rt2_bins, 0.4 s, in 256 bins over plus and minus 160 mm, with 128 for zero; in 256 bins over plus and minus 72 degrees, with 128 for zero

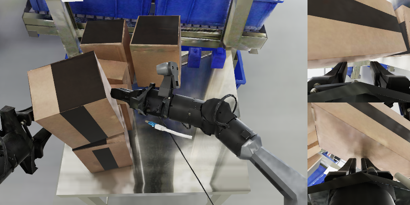R 299 95 343, 32 94 -8, -54 25 81, 9. L 230 256 346, 85 -27 -44, -47 -2 -88, 46. Camera -33 -7 881, 50 4 -87, 1 -100 -3

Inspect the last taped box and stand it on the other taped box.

0 129 131 116 125 127 128 222 130 131 113 127 129 126 105
